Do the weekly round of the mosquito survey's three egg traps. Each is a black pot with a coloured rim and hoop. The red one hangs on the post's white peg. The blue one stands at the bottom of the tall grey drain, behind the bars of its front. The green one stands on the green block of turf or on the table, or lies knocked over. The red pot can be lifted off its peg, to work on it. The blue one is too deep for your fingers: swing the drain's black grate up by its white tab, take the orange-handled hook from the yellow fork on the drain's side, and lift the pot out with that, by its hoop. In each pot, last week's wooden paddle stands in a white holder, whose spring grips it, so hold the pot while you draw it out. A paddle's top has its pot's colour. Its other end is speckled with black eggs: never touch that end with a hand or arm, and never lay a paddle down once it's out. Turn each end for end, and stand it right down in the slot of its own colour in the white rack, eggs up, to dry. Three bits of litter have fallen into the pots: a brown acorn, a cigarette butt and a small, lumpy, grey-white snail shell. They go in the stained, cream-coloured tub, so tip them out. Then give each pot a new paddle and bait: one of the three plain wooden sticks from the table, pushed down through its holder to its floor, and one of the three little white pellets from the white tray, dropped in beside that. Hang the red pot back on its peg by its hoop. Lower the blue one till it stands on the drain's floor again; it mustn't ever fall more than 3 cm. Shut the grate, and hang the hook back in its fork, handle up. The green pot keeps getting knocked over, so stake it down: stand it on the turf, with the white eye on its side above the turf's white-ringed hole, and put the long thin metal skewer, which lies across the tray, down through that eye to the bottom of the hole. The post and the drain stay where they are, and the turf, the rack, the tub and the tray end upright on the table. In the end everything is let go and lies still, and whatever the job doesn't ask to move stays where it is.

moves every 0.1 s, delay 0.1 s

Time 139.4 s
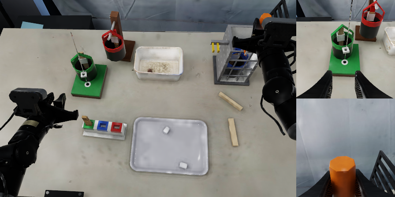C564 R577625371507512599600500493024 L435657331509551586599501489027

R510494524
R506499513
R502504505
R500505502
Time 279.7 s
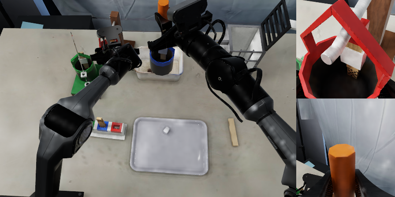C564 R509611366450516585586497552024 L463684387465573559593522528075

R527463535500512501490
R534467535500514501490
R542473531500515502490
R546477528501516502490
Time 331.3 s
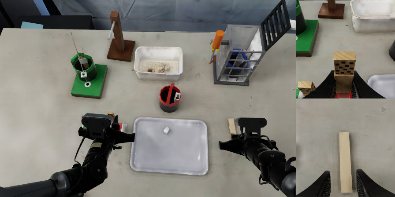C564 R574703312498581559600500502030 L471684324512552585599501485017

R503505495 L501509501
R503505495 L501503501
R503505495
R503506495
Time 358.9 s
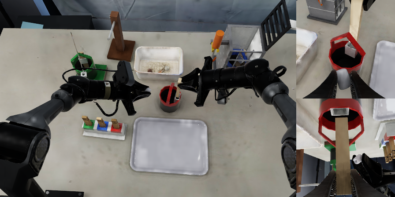C564 R522672343422559522473501404017 L500681344583552521524502403017

R501510501
R502510501
R502509501
R502509502
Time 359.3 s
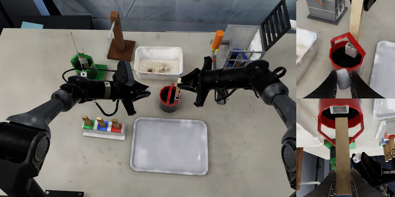C564 R522673343421557522474501404017 L500681344583552522524502403016

R502509502
R502509502
R502509502
R502509502
R502508501
R502505501
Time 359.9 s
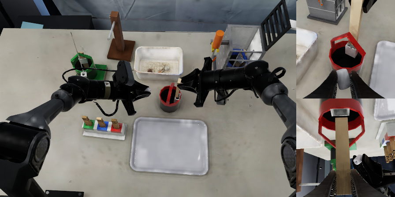C564 R522674343422558522473501404017 L500681344583551522524502403016

R501503500
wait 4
R500503500
R500505501
R500507501
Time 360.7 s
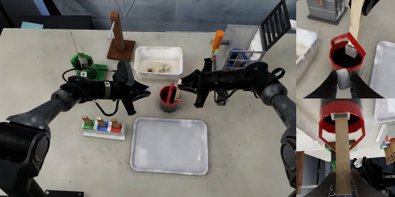C564 R522675343422558522473500404017 L500681344583551522524502403016

R500508501
R500508500
R500508500
R500505500
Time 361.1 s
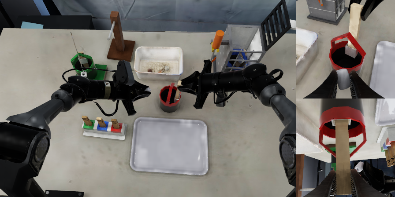C564 R522678344422558522473500404017 L500681344583551522524502403016

R500502500
hold
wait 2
R500507501
R500515501
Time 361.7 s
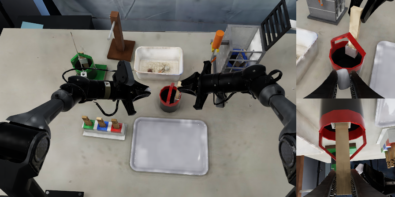C564 R522679344422558522473500404017 L500681344583551522524502403016

R500520501
R500524500
R501529499
R500529499
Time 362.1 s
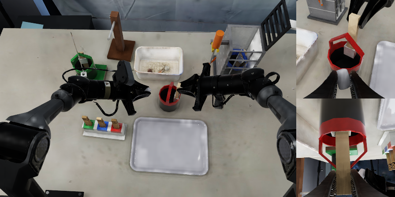C564 R522684344421557523472501404017 L500681344583551522524502403016

R500527498
R499526498500500500490
R499526498
R499526498
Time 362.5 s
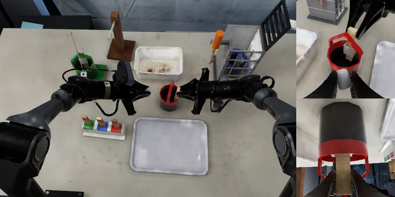C564 R523691345421557524471501404017 L500681344583551522524502403016

R499519497
R499511496
R499510496
R499510496
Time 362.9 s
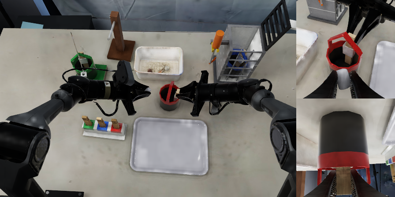C564 R522693345421556525471502404017 L500681344583551522524502403016

R499504496498499498490
R499500496498499498490
R499500496
R499500496
R499500496
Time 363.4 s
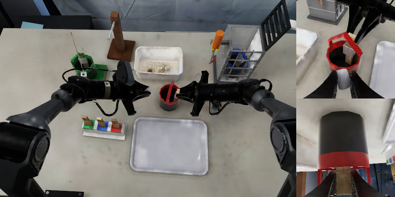C564 R522693345421556525470500405017 L500681344583551522524502403016

R499500497
R499500497
R499500497
R499500497
R499500497
R498500497
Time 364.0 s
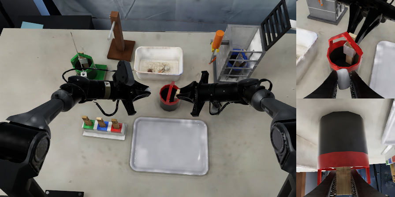C564 R523693344421557524471500404017 L500681344583551522524502403016

R498500498
hold
hold
R499497499501499500514
R499493499501499500511 L500500500500500500505
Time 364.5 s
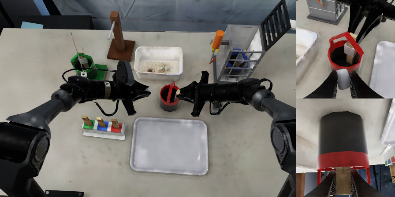C564 R523693344422557524471500404018 L500681344583551522524502403016

R499493500500499500508 L499500500
R498493501
R508482499
R517472496
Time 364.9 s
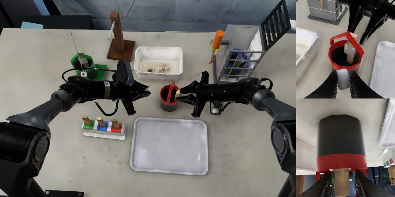C564 R523693343423559522472499404027 L500681344583551522524502403015

R527466493502500500500
R533466492501501498500
R545480491502507489500
R556493491504513480500
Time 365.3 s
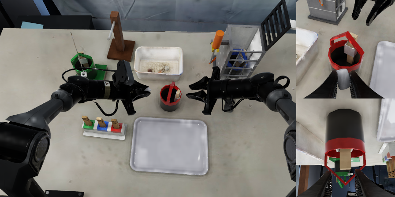C564 R534683342426562526470504405027 L500681344583551522524502403015

R569499496508519473500
R579499501512523469500
R583491507517524469500
R583484510520524470500
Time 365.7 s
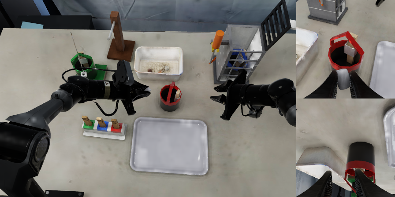C564 R553684339453577542457522412027 L500681344583551522524502403015

R579473515525523472500
R576465518528522474500
R569454521532519475500
R563445523535516476500
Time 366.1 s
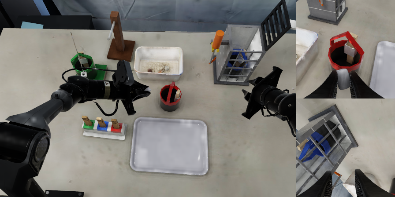C564 R579676344492572569450557435027 L500681344583551522524502403015

R551435523538512477500
R541428522539510478500
R527429516537505482500
R517433511534502484500
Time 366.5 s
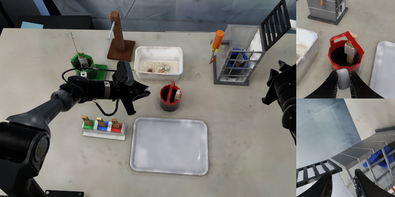C564 R595658352518538591464588470027 L500681344583551522524502403015

R509446508528500488500
R504457507522500491500
R505474511513500494500
R506489517506501497500
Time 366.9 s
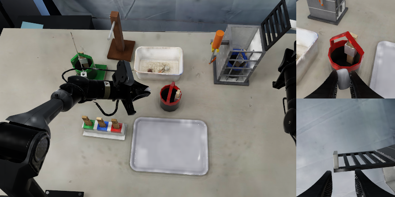C564 R598640357521506598477597499027 L500681344583551522524502403015

R506495514503501498500
R505495508
R505494503
R505494502
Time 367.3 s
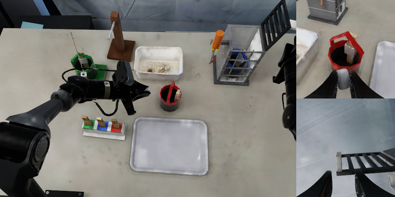C564 R598641360521506598478597499027 L500681344583551522524502403015

R504494502
R504494502
R505494502
R504495502
R504494502
R505495502
R505495502
R504495502
R504495502
R504495502
R505495502
R505495502
R504495502
R504496501
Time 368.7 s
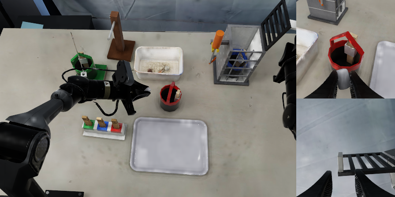C564 R599640360521504598478598500027 L500681344583551522524502403015

R503496501
R503497501
R503497501
R503497501
R503497501
R503497501
R503497501
R503498500
R502499500
R502499500
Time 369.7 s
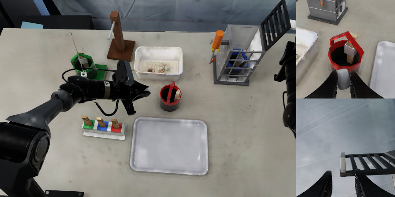C564 R599639360521504598479598501027 L500681344583551522524502403015

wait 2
R503500510 L511505505
R504500520 L521511510
R504500524 L529514515500500499500
R504500522 L532514518
R503501518 L527511516
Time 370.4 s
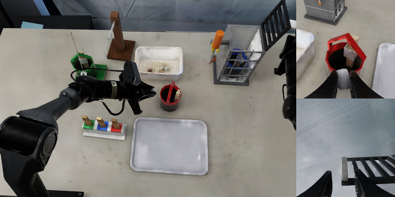C564 R600639367521503598480598502027 L507686346584551520523500403015

R503502516 L522509513
R503503515 L518507511
R503503514 L517507510
R503504509 L516507509
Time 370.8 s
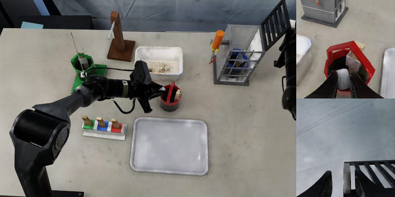C564 R602638373521502598480598503027 L514689349584551520524500403015

R502504504 L516506509
R501504501498500500495 L511504507
R500504500498500500495 L507501506
R500504500498500501495 L503499505
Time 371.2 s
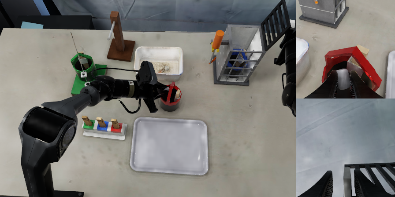C564 R602638374522502598480598503023 L517691350584551520524500403015

R500504500498500501495 L502498504
R500504500498500501495 L502498504
R500504500498500501495 L502498504
R500503500498500501495 L502498504
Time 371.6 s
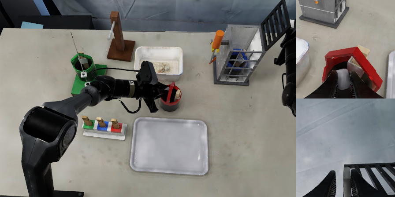C564 R602639374521502598480598502016 L517691350584551520524500403015

R500503500499500500495 L502498504
R500501500499500500495 L502498504
R500501500500500500495 L502499503
R500501500500500500495 L502500502
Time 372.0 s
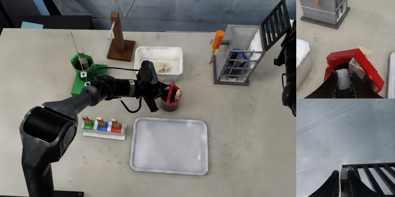C564 R602640374521504598479598501008 L518691351583551521524501403015

R500500500500500500495
R500499500500500500495
R501499500500500500495
R500499500500500500509
hold
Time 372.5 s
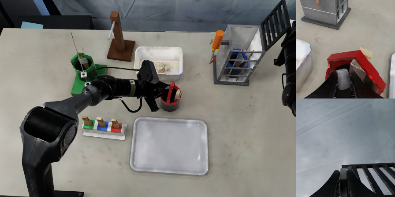C564 R602640374521504598479598501008 L518691351583551521524501403015

hold
hold
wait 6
R495498500500499494500 L500500500500501500514
R490496500500498489500 L500500499500501500512
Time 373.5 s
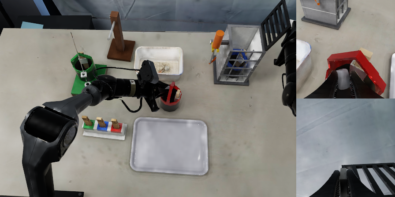C564 R602640374521504598480598501008 L518691351583551521524501403018

R482494500500496481500 L500500499500501500506
R476494500500495475500 L499500499
R470495500500494469500
R465496500499493465500
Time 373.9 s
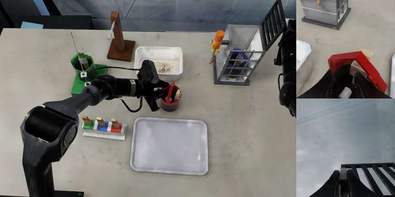C564 R597638375518501598501600498008 L518691351583551522524501403026

R463500500498492463500
R462503499497492462500
R462507499497492462500 L500500498
R462511499496492462500 L500500498
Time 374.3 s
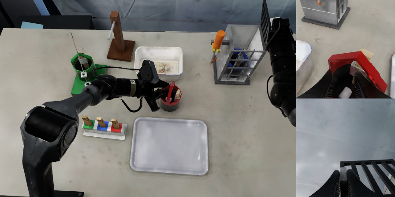C564 R588638376510501599539592495009 L518691351583551521524502403026

R464515499495493462500
R465518499494493462500
R468521499493494463500
R471523499493495464500
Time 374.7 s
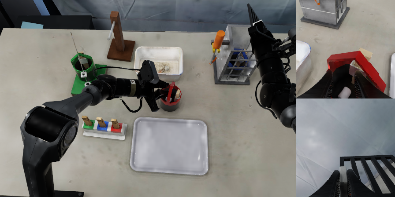C564 R578643376503507600573568493009 L518691351583551521523501403026

R475524500493496466500
R478525500493496468500
R482525500493497470500
R484525500493498471500
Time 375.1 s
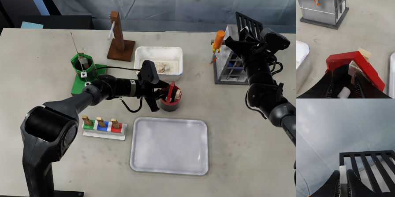C564 R572650376502515599593537492009 L518691351584551520523501403026

R488523500493499475500
R491520499494499478500
R493517499495499482500
R493516499495499484500
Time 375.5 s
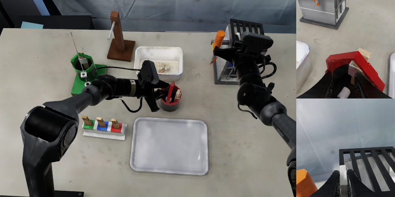C564 R569656376506522597599512491009 L518691351584551520523501403026

R494514499496499486500
R496511499497500488500
R497507499498500493500
R498504499500500497500
